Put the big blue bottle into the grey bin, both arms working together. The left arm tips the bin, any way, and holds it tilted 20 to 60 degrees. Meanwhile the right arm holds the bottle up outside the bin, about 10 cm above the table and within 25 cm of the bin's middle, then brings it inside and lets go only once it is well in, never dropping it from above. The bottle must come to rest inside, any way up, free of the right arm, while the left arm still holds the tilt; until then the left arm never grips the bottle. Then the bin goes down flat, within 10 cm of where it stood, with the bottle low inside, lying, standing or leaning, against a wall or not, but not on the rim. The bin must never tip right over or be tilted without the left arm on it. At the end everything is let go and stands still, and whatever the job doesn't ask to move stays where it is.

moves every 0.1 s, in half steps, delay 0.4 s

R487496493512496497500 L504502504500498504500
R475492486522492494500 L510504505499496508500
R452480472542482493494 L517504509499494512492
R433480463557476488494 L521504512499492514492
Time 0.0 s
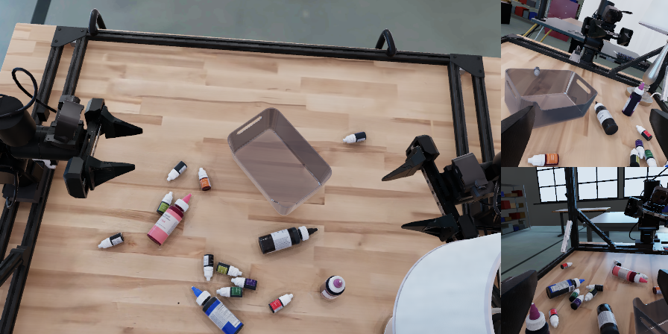C567 R561675308403496476476505597080 L457678334600506498500471404080

R422482456565470487491 L529506516498490520488
R422492456565468487494 L536510519496488524492
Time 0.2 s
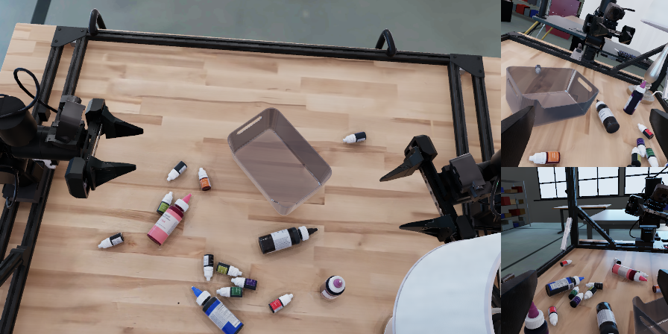C567 R560675307403499475475501597080 L457678334600508499501472404080

R422502456563464487491 L540512523496484528488
R423504458563462489494 L544514525498484530492
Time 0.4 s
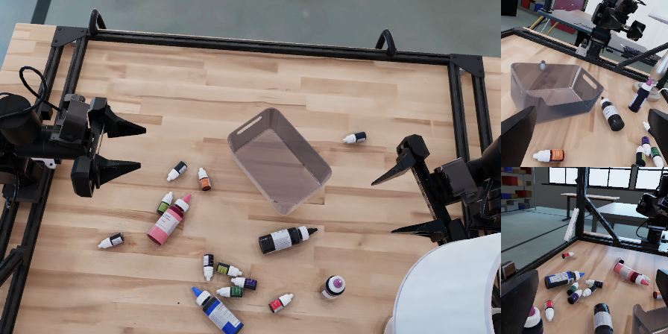C567 R555674304405507468468488594076 L459679335599513501505472404075

R423514458562460491491 L546514527498484532488
R423520458560458492494 L548516526497482534491
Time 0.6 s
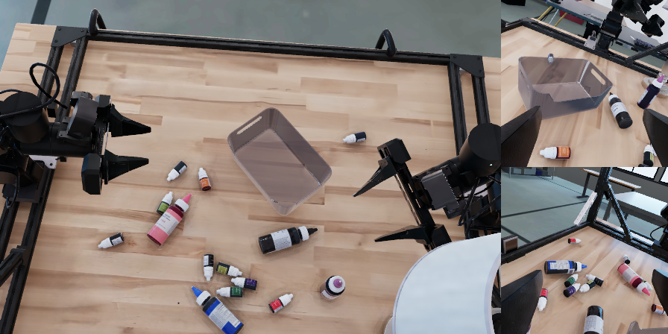C567 R547674299410521461456469585071 L462680336598520505510472405068

R425530460558456492491 L548514524495482536487
R425534460558454492494 L548514526497482536492
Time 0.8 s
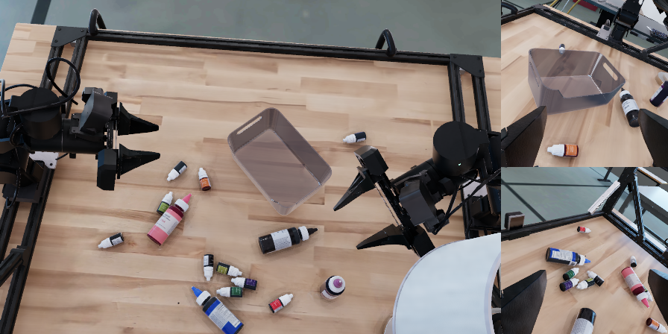C567 R540675295417534456444455570066 L466681339595530510519472406061

R425542460556452492490 L548514528497482534488
R427546459556450492493 L548516528497482534492
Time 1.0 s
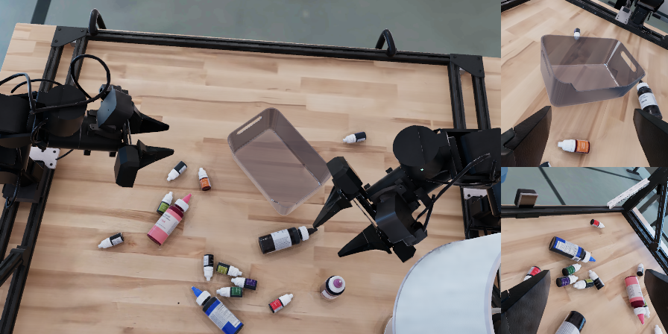C567 R533677291425547453434444550060 L471684341589543515527475407054

R429552461552448492491 L546516527497482534488
R429558463552448492494 L546514525497482534492
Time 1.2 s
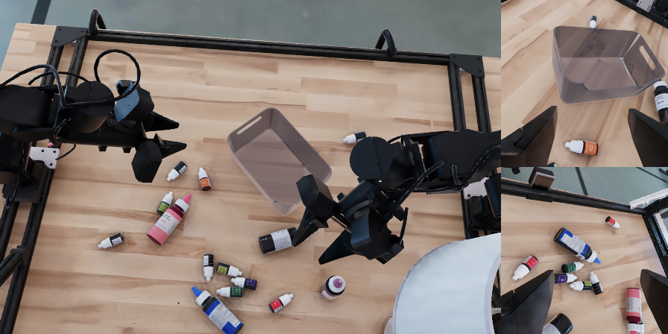C567 R525680287435559452425439527055 L476685344582554519536478410047

R431564463547446490500 L540512523498484530495
R431564465547446490500 L536512521498486526500
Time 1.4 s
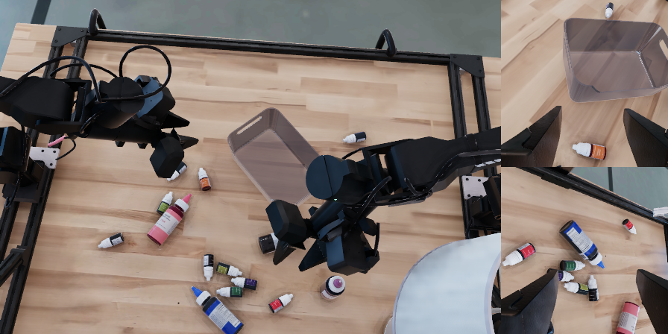C567 R518685284446570454421439501049 L481687347573564524544482412040

R446554472536456493500 L525510516498490520500
R461542483526468494500 L521506512497492516500
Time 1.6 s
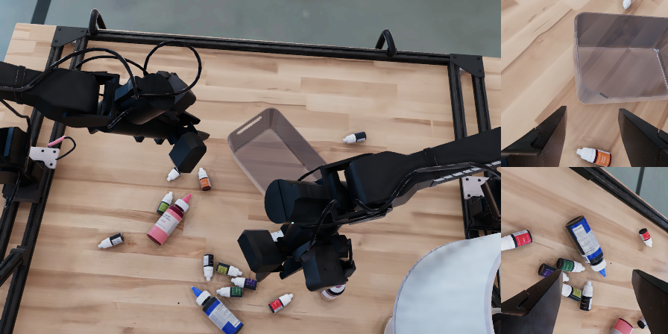C567 R512691280456579458421444476044 L486689349563572527551487415033

R479520492512484497500 L510502505499494508500
R494504496504494500500 L504500502
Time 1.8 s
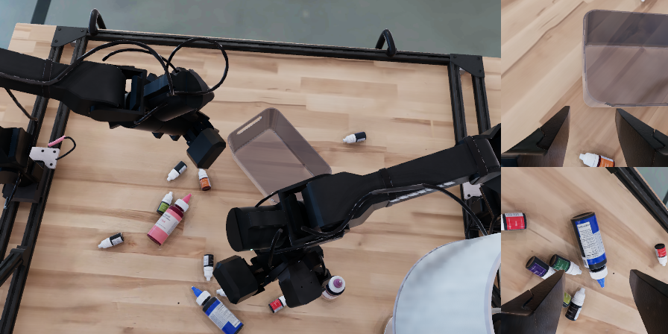C567 R505698277467587464426453452042 L490690352554579530557492418031

hold
hold
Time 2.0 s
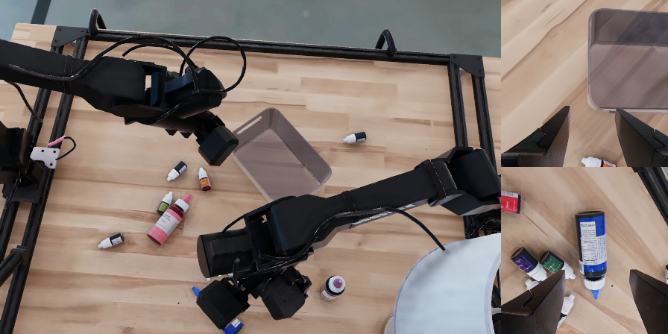C567 R500704274475592470433461437042 L493691353548582531560496420031

hold
hold
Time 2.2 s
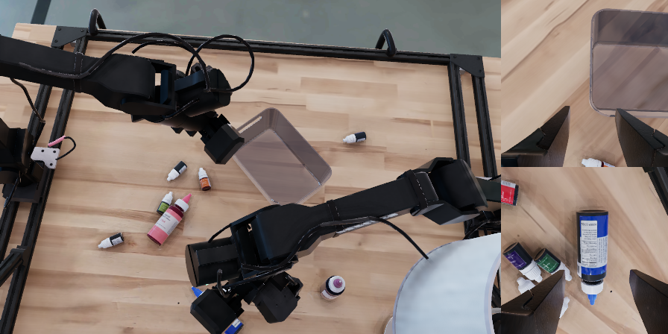C567 R499705274477593472436464432042 L493691354545584531561497421031

R486522499 L517526509498502502500
R474548496498500498500 L531548516
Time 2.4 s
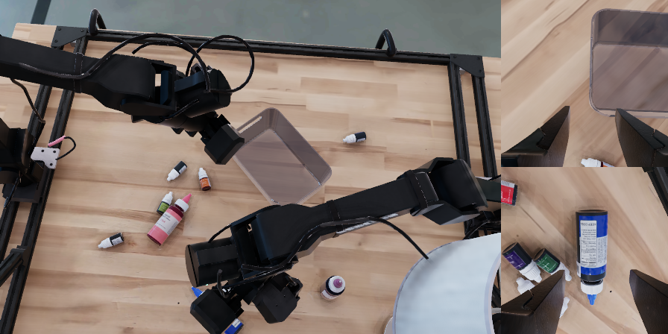C567 R499705274477593472436464432042 L493692354545584532561497421031

R471568490 L540564519496502504500
R473572486 L542568521
R479562486 L536558519
R485550483 L529548516
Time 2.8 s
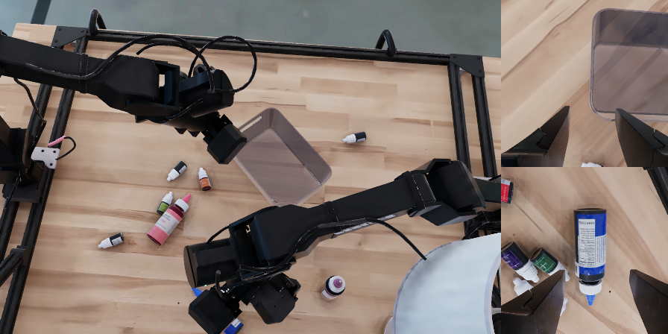C567 R497708274477593472436464432042 L495695355544584531561497421031

R489532489 L519534511
R493526492 L515526507
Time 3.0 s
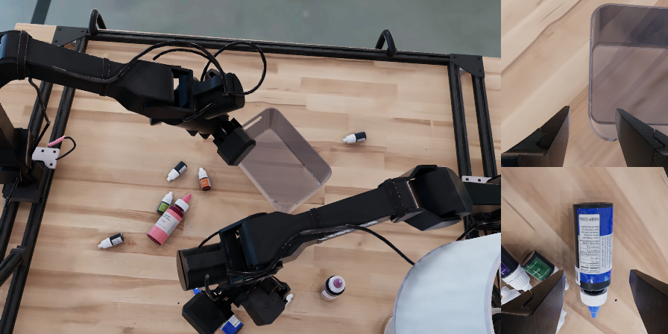C567 R494715273478593472435464433042 L499702357543585530561497421031

R496512496500498500460 L508512503498500500469
R498504498500500500460 L502504500498500500469
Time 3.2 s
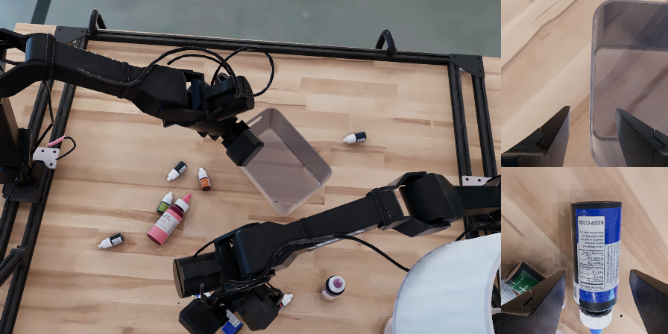C567 R493721272478593471435464433042 L502707359543585530561497421031

R500500500500500500467 L502498500500500500481
R500500498500500500468
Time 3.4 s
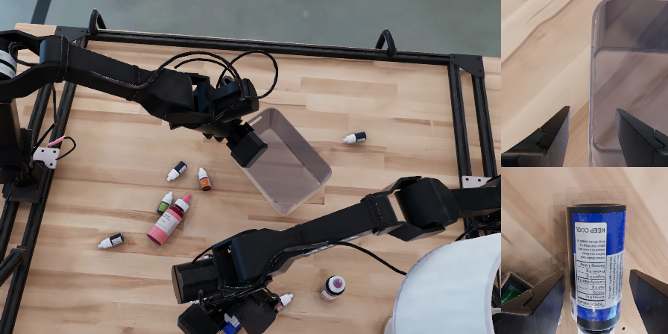C567 R492725270478593471436464432042 L504711360543585529561497421031

R500500500500500500468
hold
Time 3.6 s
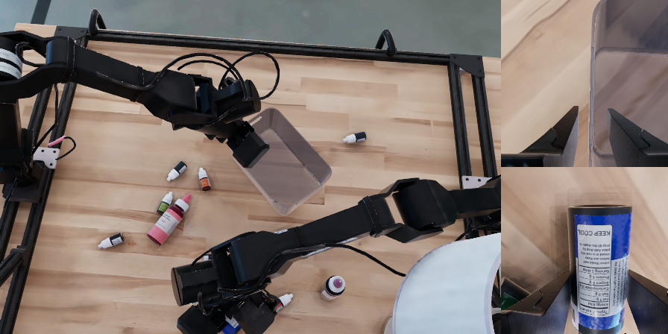C567 R491726270478593471436464432033 L505712360543586529561496421011

hold
hold
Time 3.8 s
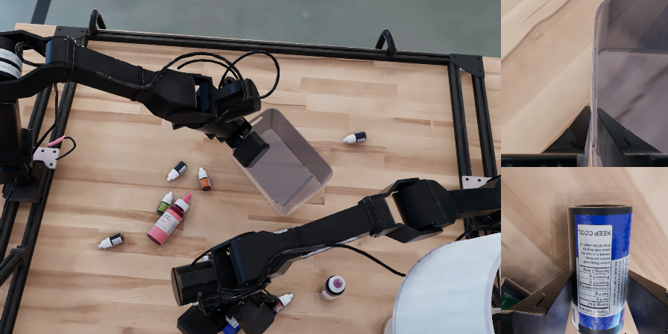C567 R491726270478593471436464432032 L505712360543586529561496421003

hold
hold
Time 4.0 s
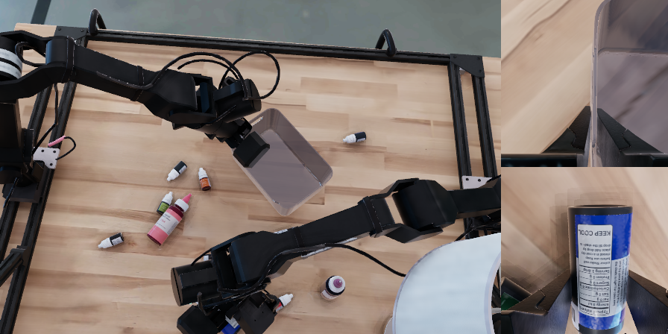C567 R491726270478593471436464432032 L505712360543586529561496421003

hold
R500470500498500504490 L502492498504500504497
R500440500498500506490 L502484496506500506497
R505402508497500514490 L506476494511500509497
R509380515498500520490 L506474494513500511497
R540408553509500513490 L507470491515500513497
R569440585522500504490 L507472489517500513497
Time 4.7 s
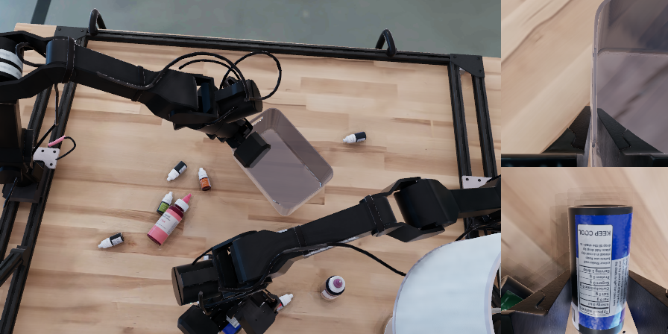C567 R492723270477593471436463432032 L505711360542586530561498421003

R586466600530500498490 L509472487517500513497
R588472600530502498490 L509472487515500513497
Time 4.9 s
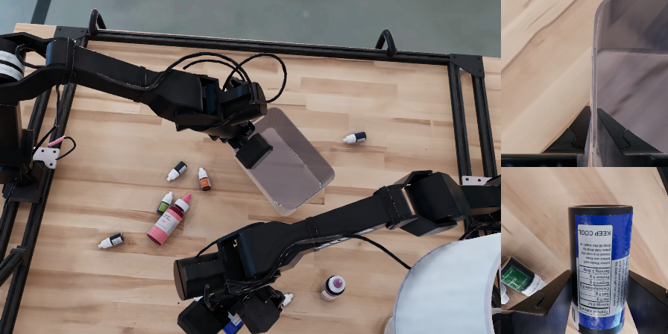C567 R492713271473591470438460433032 L506708359539586533561503420003

R592478597530502496490 L509474489515500513497
R597484595532502496490 L511474487517500513497
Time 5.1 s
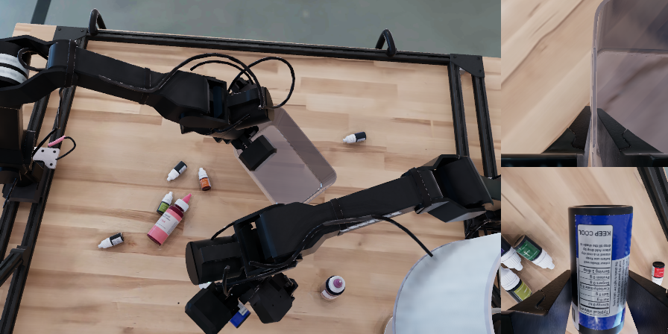C567 R497704276469591473439460431032 L507705358536585538560511421003

R599488593532502498490 L511474485517500513497
R601494589530502498490 L511476485515500513497
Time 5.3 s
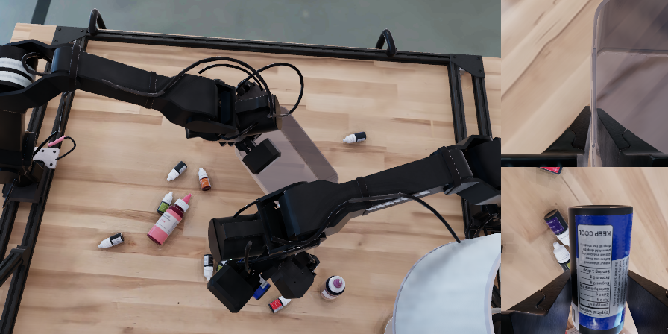C567 R505700287470594484439468428032 L508702356532584543559518421003

R603502587530502496490 L511478485515500513497
R605506586532502498490 L511478485515500513497
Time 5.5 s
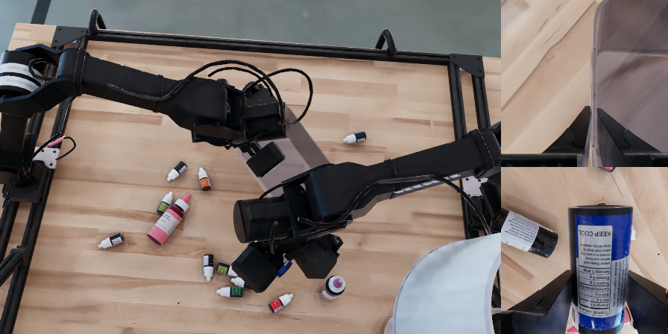C567 R515698297471596493438476425032 L509700355529583548558525422003

R608512582532502498490 L509484487511500511497
R610516576532502498490 L507486489509500509497
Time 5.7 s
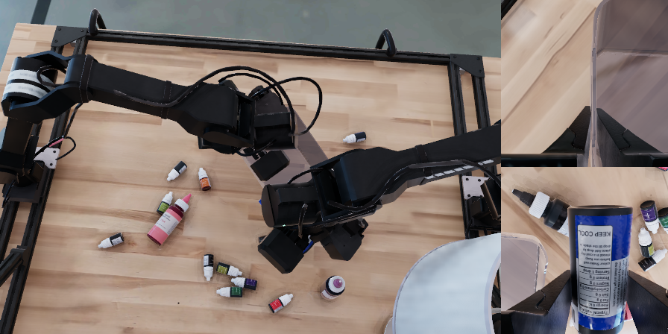C567 R525697306472596504438485423032 L511697353525581552556532424003

R608520572530502496490 L507492491508500505497
R608524570530502496490 L506494494506500506497
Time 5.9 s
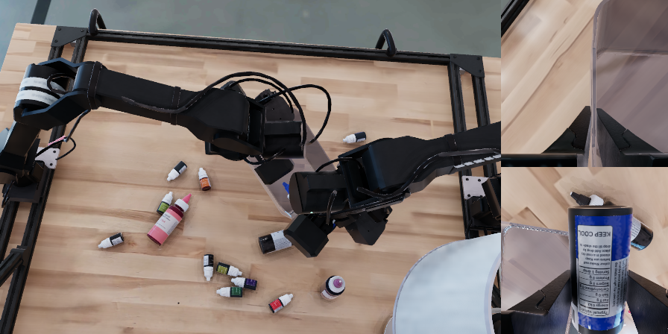C567 R536697314474596514437494422032 L512695352522580557555538425003

R588522554524502498490
R569520541518500499490
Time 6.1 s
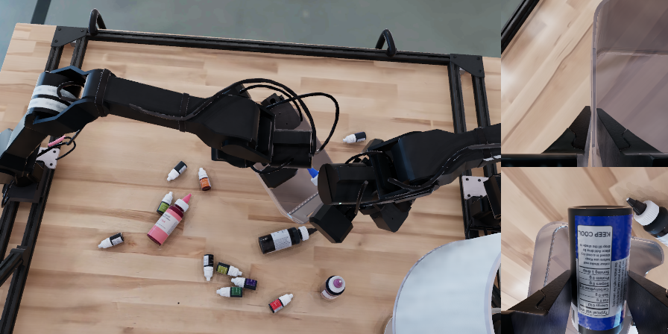C567 R547698323475594524437503422032 L513693350519578560553543427003

R534510520508500499490
R511502507
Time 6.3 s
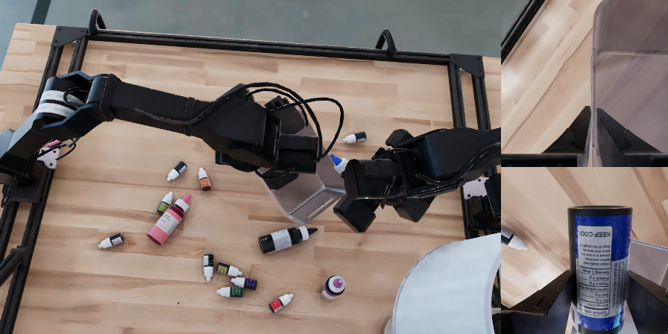C567 R558700330476591534437512423032 L514692350518577562552546428003

hold
hold
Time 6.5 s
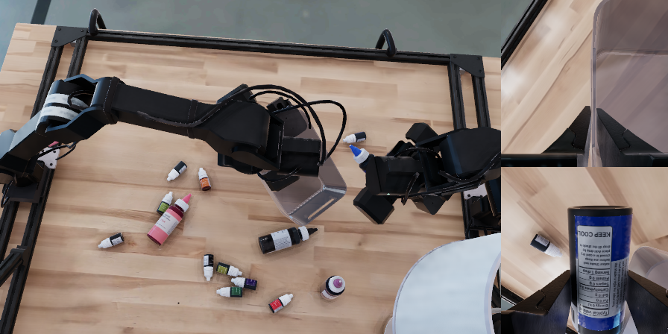C567 R566702335477588541437519425032 L514692349517576562552547429003

hold
R471488490507500514490
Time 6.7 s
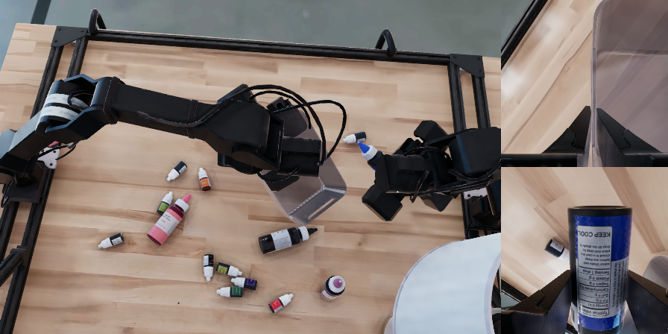C567 R569703337478587543437521425032 L514692349517576562552547429003

R444478480514500525490
R414468470521502537490
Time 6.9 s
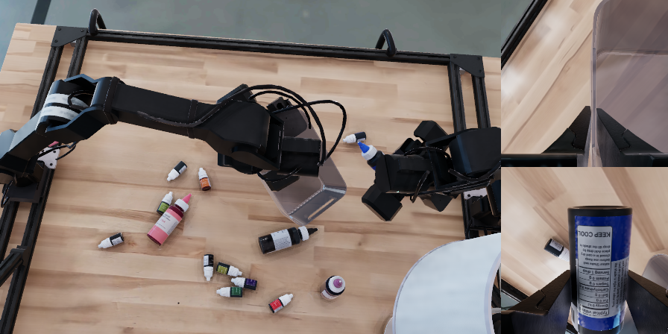C567 R569703337477587543437521425032 L514692349517576562552547429003

R395464464525502544490
R392482476523500540490
R397506490519500533490
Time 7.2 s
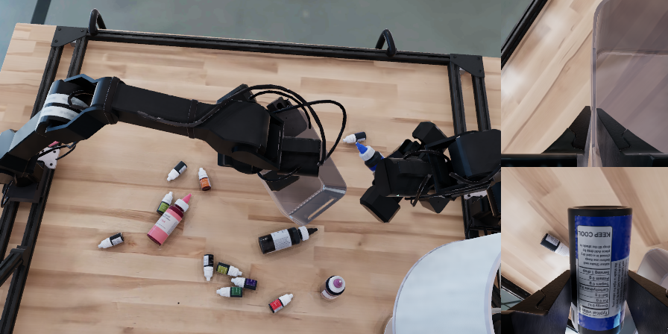C567 R566702335473585546436520425032 L514692349517576562552547429003

R420534508511500517490
R439548517505502508490
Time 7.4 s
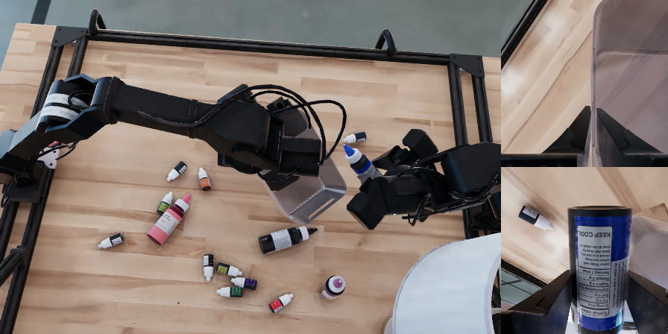C567 R557699332462576552434517427032 L514692349517576562552547429003

R452556524
R454556526
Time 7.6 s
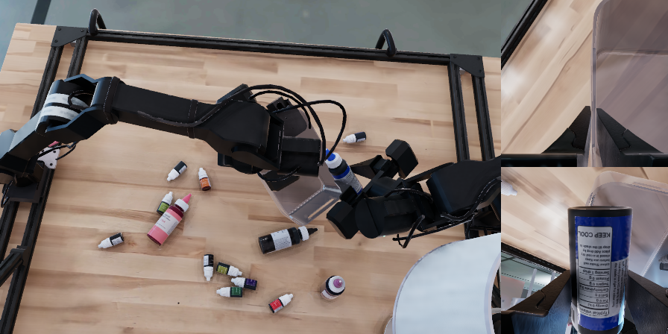C567 R546698330452566558432513428032 L514692349517576562552547429003

R463544521
R471534514
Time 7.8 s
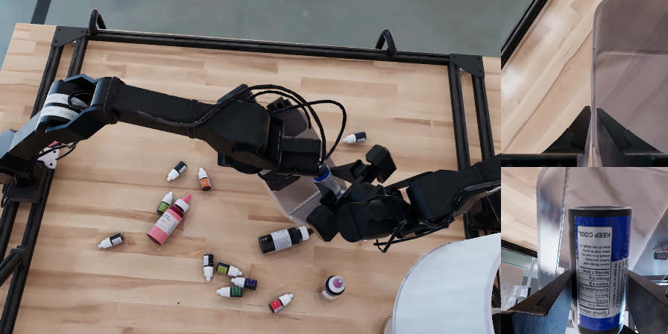C567 R538702331449562560431512429032 L514692349517576562552547429003

R484518507
R494504502
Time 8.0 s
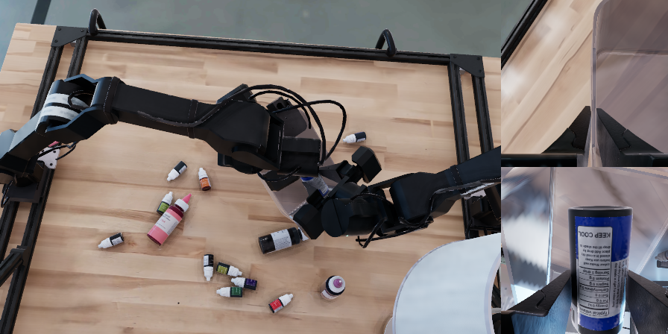C567 R533708334449562560430512429032 L514692349517576562552547429003

hold
hold
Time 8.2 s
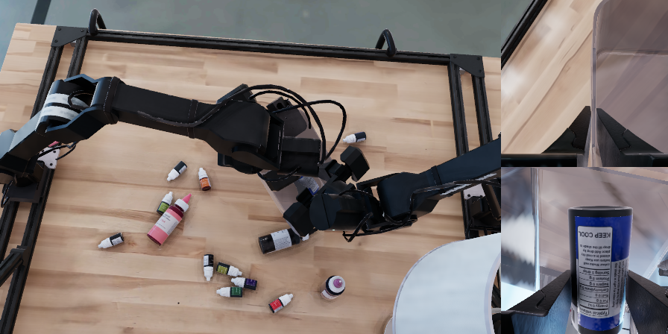C567 R530712336449562560430512429032 L514692349517576562552547429003

hold
R498500498500498500514
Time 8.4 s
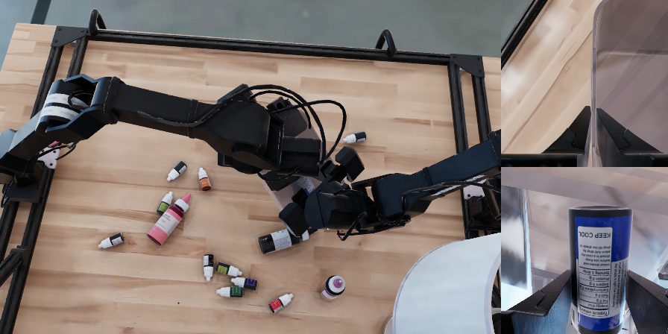C567 R529714336449562560431512429032 L514692349517576562552547429003

R500500500500500500514
R500498498500500500512
hold
R514484495
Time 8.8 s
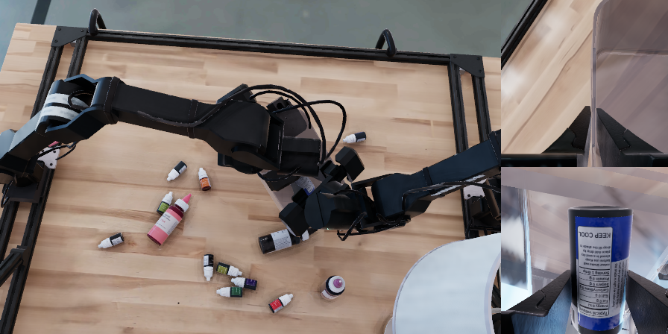C567 R529714336449562560431512429032 L514692349517576563552547429003

R525470488
R541450479
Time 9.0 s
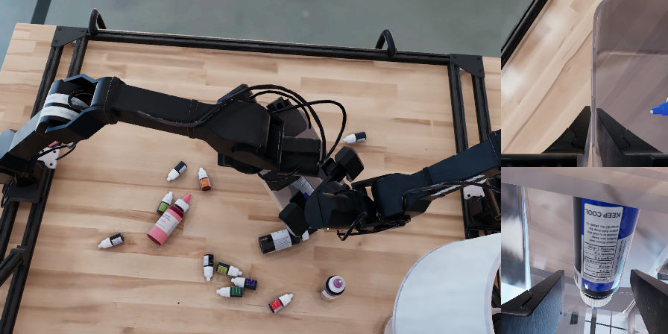C567 R529714336449562560431512429044 L514692349517576563552547429003

R552438472
R568438477498500494500
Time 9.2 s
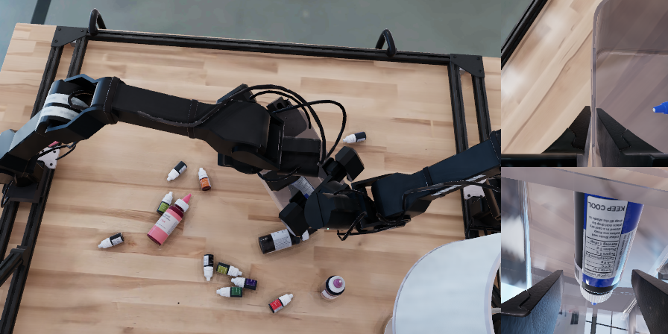C567 R529713336449562560431512429045 L514692349517576563552547429003

R581444482493500488500
R590468499486500477500
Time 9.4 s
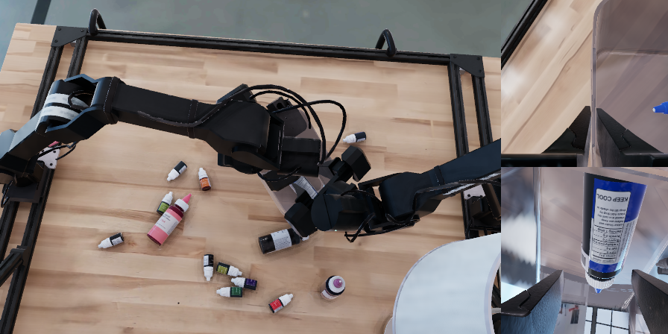C567 R532709334449562560431512429045 L514692349517576563552547429003

R597492515481500467500
R594512525479498463519
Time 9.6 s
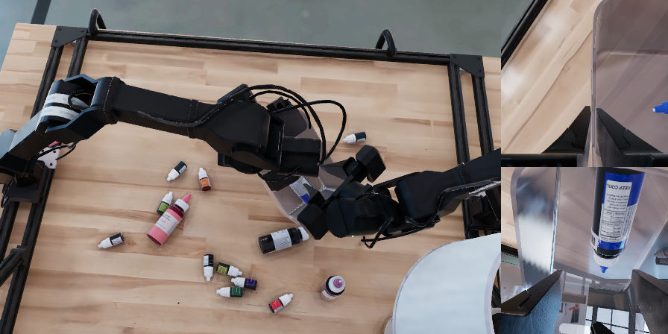C567 R538703332449562560431512429045 L514692349517576563552547429003

R588520527477498464519
R570518523482498469527
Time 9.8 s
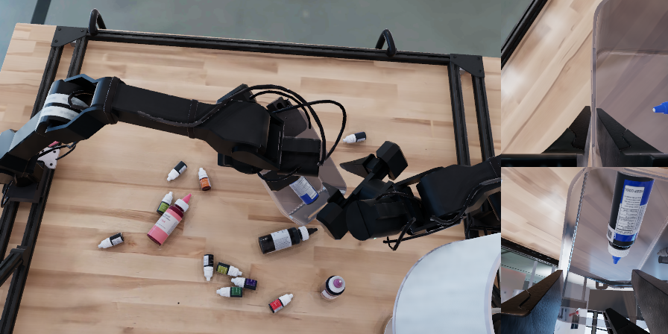C567 R546697331453566559431514429045 L514692349517576563552547429003

R554514518486500477517
R527508508493500488510
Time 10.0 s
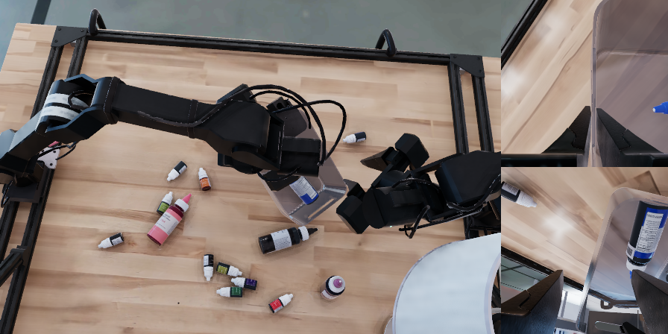C567 R556697332461575553433517428048 L514692349517576563552547429003

R508504501
hold
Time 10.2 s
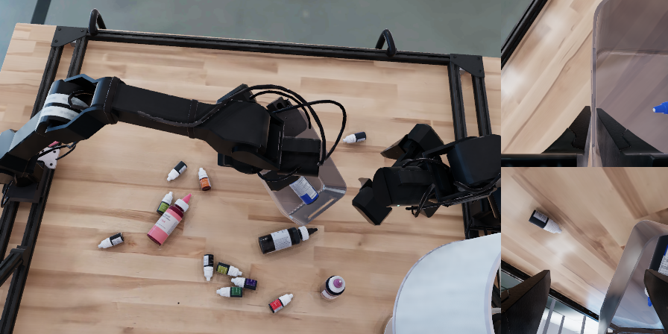C567 R564699335470583547435519426065 L514692349517576563552547429003

hold
hold
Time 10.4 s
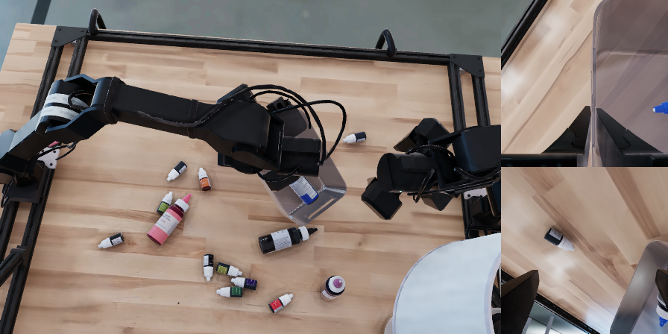C567 R568699336475586544436520426077 L514692349517576563552547429003

hold
hold
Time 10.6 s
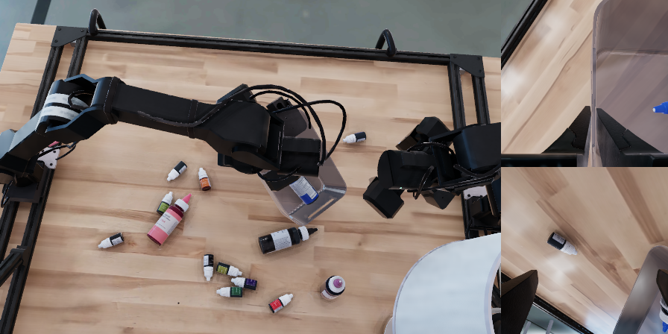C567 R569700337477587543437520425079 L514692349517576563552547429003

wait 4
L493512509491500493497
L485524517483500487497
L478542530474500478497
L474556532468500472497
L474558532466500470497
L480558526466500472497
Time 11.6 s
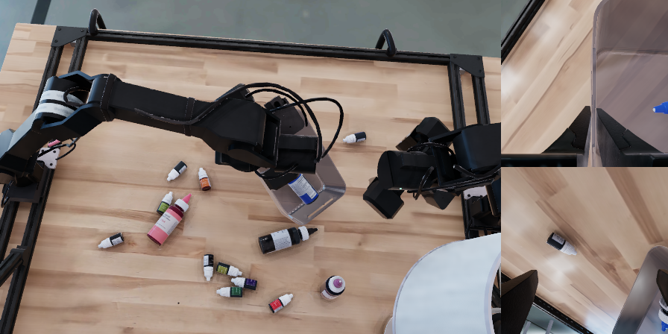C567 R569700337477587543437520425079 L513693351519578560554543427003

L487542517474500480497
L491528511483500485497
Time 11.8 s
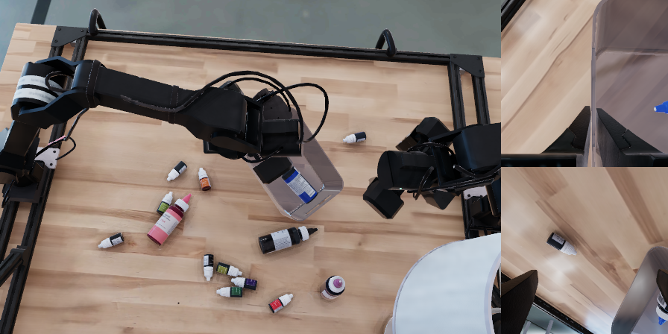C567 R569700337477587543437520425079 L510698354525582552557531424003

L496520506487500487497
L495522510489500489497
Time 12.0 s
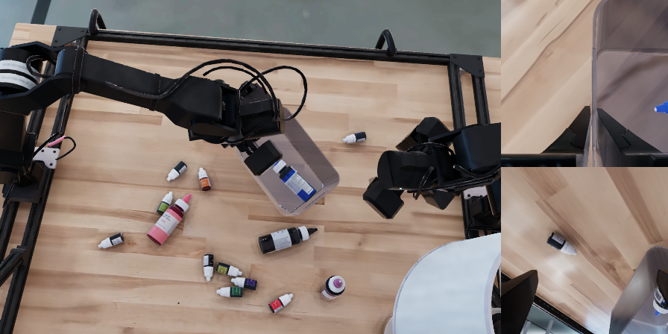C567 R569700337477587543437520425079 L507704357533585542560516421003

L498512504493500492497
hold
